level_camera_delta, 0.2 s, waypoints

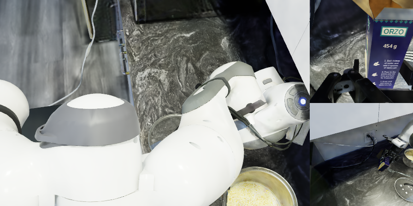R 280 852 518, 3 87 49, -41 45 -79, 66. Camera 943, 0 85 53, 100 0 0

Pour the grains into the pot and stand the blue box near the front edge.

R499499499499500500459
